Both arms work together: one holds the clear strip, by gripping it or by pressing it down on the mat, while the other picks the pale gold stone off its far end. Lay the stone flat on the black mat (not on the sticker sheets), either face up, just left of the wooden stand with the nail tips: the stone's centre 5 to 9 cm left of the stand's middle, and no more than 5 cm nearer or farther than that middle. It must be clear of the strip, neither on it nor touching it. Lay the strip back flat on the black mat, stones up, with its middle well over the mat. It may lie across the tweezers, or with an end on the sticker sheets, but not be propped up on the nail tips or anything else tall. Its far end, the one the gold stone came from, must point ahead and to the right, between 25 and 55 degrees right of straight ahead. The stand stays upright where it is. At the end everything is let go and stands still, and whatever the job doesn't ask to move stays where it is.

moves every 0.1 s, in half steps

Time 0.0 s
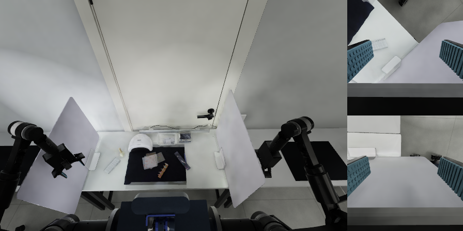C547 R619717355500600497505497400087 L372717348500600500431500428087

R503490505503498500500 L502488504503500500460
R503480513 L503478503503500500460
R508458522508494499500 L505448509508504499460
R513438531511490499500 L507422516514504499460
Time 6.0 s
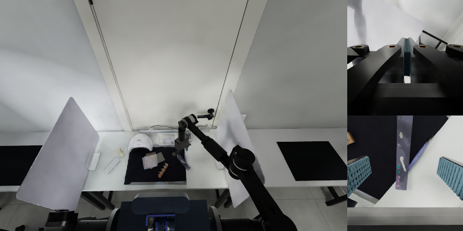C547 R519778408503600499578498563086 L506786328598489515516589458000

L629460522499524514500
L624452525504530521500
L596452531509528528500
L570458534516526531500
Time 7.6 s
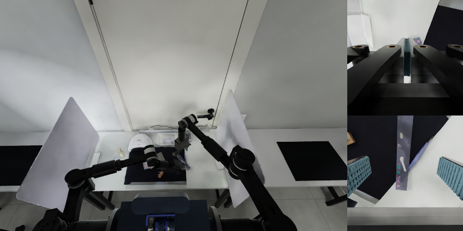C547 R519778408503600499578498563086 L524772380549581532420556479000

L458522556521466528500
L464522538516468521500
L476518520511476514500
L489512504507486508500
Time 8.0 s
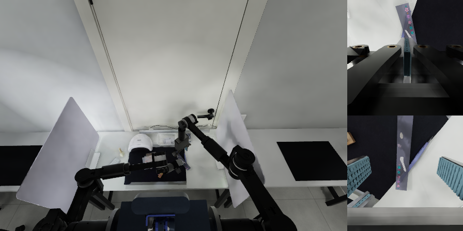C547 R519778408503600499578498563086 L517775389529581550418548469000

L496508499502494501500
L498506496
L499506494
L499506494
L498506493
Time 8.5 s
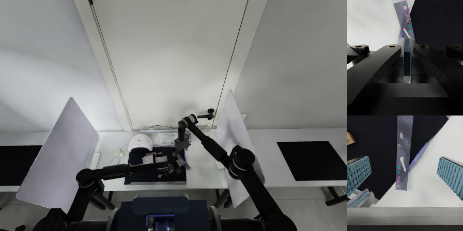C547 R519778408503600499578498563086 L517776389528581551418548468000

L498502496
L500502497
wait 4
R499502502503500500460 L504506508
R495506503504498498460 L505514517502498501500
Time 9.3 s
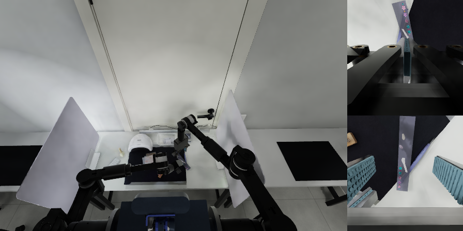C547 R518779408503600500577498564067 L517777390527582551419548466000

R487512510507498498460 L509530533503496500500
R479518514511498499460 L516542547503496497500
R471524517517496498478 L517552555504494495500
R466530524521494496492 L518558561504494495500
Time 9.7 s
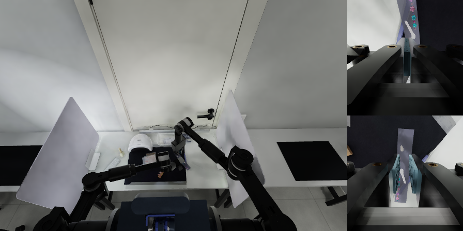C547 R514783412505599511575490565012 L520787401527579554421551465000

R470540522518494497500 L514552537
R475546518514496499500 L509544515501498498500
R488540511508498499500 L503530505
R499536504 L500516500
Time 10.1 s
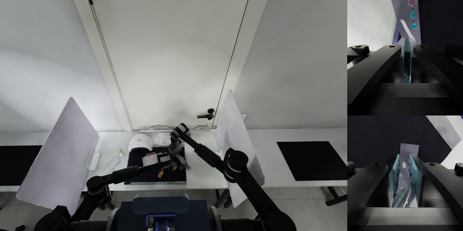C547 R510792416506598519573483566012 L521795404527579555422552464000

R502524501 L500512500
R500514500 L500512500
R499506502 L500506500
hold
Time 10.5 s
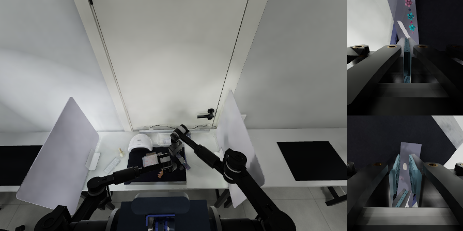C547 R511794416506598519574483565012 L521796405527578556422552465000

hold
hold
R500506500
R503510503
R503512503
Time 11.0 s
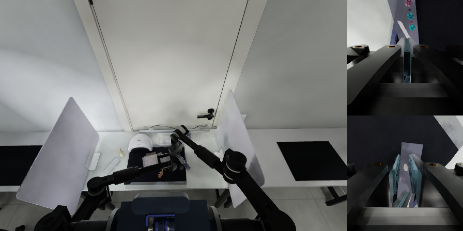C547 R511796416506598519574483565012 L521796405527578556422552465000

R502510501
R502508501
R502508501
R500506500
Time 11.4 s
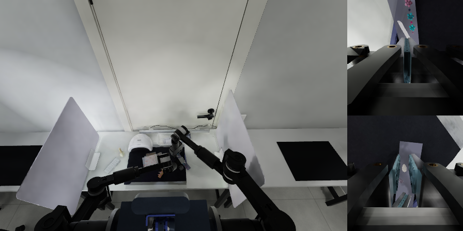C547 R511797416506598519574483565012 L521796405527578556422552465000

R500506500
R500504500
hold
hold
